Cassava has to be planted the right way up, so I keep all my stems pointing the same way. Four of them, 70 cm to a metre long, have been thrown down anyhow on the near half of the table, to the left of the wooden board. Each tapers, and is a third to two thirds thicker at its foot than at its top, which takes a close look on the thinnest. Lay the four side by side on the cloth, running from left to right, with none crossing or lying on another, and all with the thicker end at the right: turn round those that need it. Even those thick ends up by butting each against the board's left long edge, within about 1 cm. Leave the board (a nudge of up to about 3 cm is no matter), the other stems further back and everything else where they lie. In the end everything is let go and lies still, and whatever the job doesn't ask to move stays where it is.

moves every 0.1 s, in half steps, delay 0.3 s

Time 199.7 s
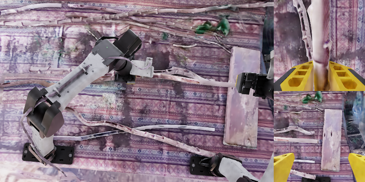C577 R592686299502589545600503491094 L499730319534594497498498400019

L534498571502402504490
R476506496502492500500 L517498554502400504490
R454510494504484498500 L504498547502400504490
R421514489508472499495 L487496531504398504490
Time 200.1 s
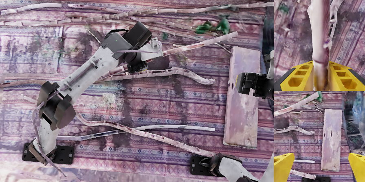C577 R592686299502589545600503491094 L506731330531594511540498408019

R401512483514464499495 L476496522506398503490
R380518477516458501492 L459496506506398503490
R366522476516454501495 L442496493506398503490
R358528476514452503493 L426486479508398503490
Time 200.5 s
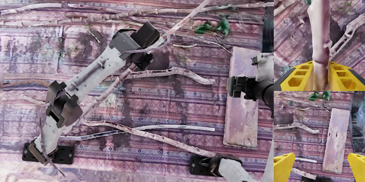C577 R581690298495588547600503507090 L506731334521595523577498436019

R360530476512454503495 L420462475514398499490
R362532476512456505492 L412448468516400497490
R362532476511456507494 L407452462516400497490
R364532474509456507493 L401462457516400497490
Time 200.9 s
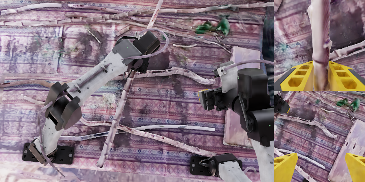C577 R556694294477584550592501539080 L496737329503597525598503478019

R364532474509454507495 L400472455516400499490
R361536478507454507492 L401474457516402501490
R359544478505452506495 L403474459516404501490
R365548478506454505493 L414474468516410499490
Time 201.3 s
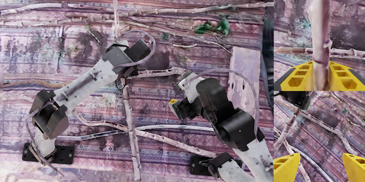C577 R530699290459578547576501565071 L481733321489596526597505525019

R371550481506456505495 L422476473516418499490
R398556491502468502492 L433478484516428499490
R421562503498480502494 L439480489514436501490
R449554506498488500492 L452482494514450501490
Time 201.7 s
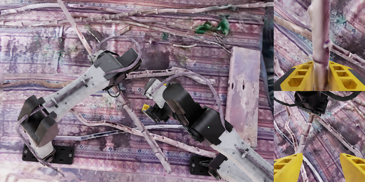C577 R506706289445574540558499582061 L469732312477595519577506563019

R461544505498492500495 L460482497512460503490
R476524498498494502500 L472482500512474503490
R484510495 L480484504510484503490
R491504491 L484484505510492503490
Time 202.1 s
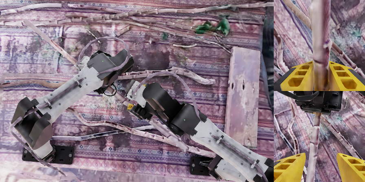C577 R497715291443574536552499585052 L462731309472595515558505581019

R491502491 L483484507510494503490
R491502491 L483484507508496503490
R491502491 L485482507508496503490
R493502491 L487484507508498503490
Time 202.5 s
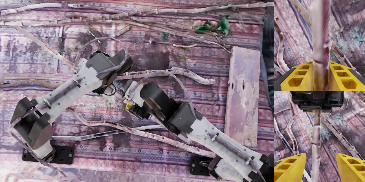C577 R496716291443574536552499585052 L461732309471595514554504584019

R494502495 L492490505506498503490
R496502498 L494496503
hold
hold
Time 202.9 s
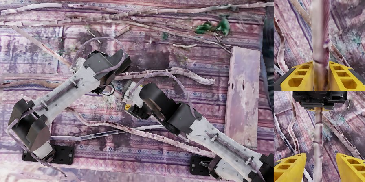C577 R495716290441573534550500586052 L460729310471594517552501585019

hold
hold
hold
R485522507
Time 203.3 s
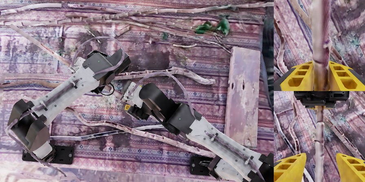C577 R495717290441573534550500587052 L459729310470594517552501585019

R473544514
R469562515
R473566516497502494500
R479548514
R483534515
R489522513
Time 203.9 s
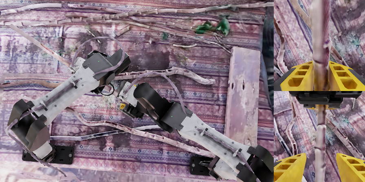C577 R489725293440573533549500587052 L459729310470594517552501585019

R493516511
R497508510500506500460
R499502508500506500460
R501500506500506500469
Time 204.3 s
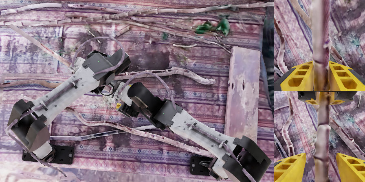C577 R486730294441574532548500588052 L459729310470594517552501585019

R502500504500504500479
R497490508502504504479 L502498500500500500509
R493480511505504506479
R489472515507504511490 L502498500500500500529
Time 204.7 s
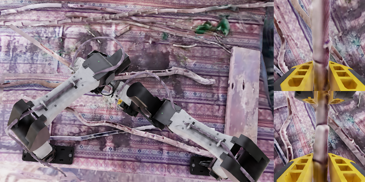C577 R485730294441574533549500587022 L459729310470594517552502585019

R484462517509504513490 L504498500500500500528
R497462530509500513490 L504472500500500500514
R512466543507496511490 L504446500
R531470561505488508490 L505420514502510496500
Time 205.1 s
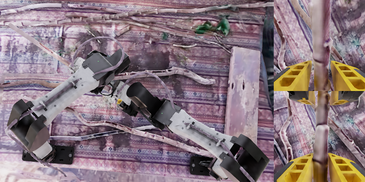C577 R484730295439572534549499587022 L459729310469594517552501585046

R543472578505482506490 L500412526503520494500
R558474595506474505490 L504440524500538496500
R563468612507470507490 L512470521498552496500
R560450620513460513490 L525494516496570500500
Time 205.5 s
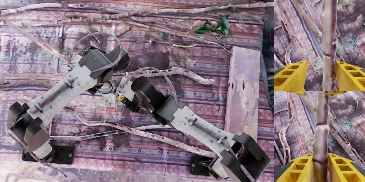C577 R489730300437571530544502590021 L458718310470594517554502584047

R555440623515450517490 L531502517494580501500
R554440617517448518490 L529508511492590503500
R552444613521448518490 L530512507490594505500
R544444598522452520490 L530514505487598507500
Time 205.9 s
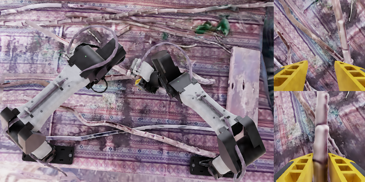C577 R505734318438577518537507593021 L461713314479594526574498567047

R536444591524456520490 L532514505487598507500
R529468579523462518490 L532514507489600507500
R524494568523468514490 L532514505489600507500
R514528543519478508490 L532514505489600507500
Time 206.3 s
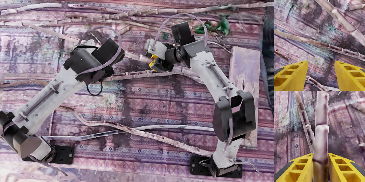C577 R516735334436576504519511598021 L466713316493595530596499528047

R508550525514486503490 L536512505492600505500
R505560516512490499490 L539512509492600503505
R510576503505494494490 L543512514494602503505
R520568498501496494490 L549512518494602503500
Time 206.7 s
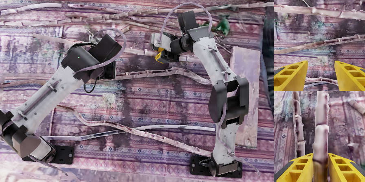C577 R519742341435576502507504600021 L469713317504596527598501482047

R528548496 L549516516494602503500
R526518498 L547518514492598503500
R530508501 L545518514492596503500
R534508501 L543516514494586501500
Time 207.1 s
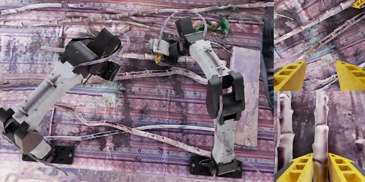C577 R521755341438579500505504600021 L474713320513597520580502440051

R536510501 L539516513496578500500
R538510501505498494490 L533516511496562500500
R538514501505500494490 L527516510496548500500
R532516501505500492490 L521518508496532498500
